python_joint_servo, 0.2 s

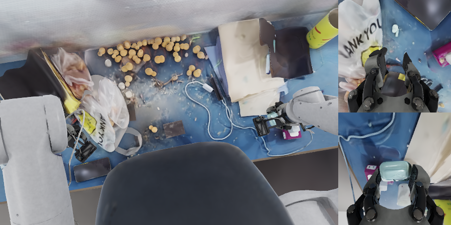R joints 61 -28 -102 -112 -61 -32 15, 263 -436 75, 0 0 -100, 99 13 0, 61. L joints 146 95 -67 -106 52 14 33, 300 330 94, -13 -11 -99, -63 78 0, 30. Camera 184 -1 1009, 18 -3 -98, -16 -99 0
right.servo_j([1.069, -0.484, -1.778, -1.946, -1.059, -0.559, 0.256])
right.gripper.move(0.061)
left.servo_j([2.556, 1.658, -1.174, -1.842, 0.906, 0.239, 0.571])
left.gripper.move(0.030)

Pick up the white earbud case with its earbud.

right.gripper.move(0.056)
left.servo_j([2.561, 1.675, -1.191, -1.882, 0.901, 0.258, 0.528])
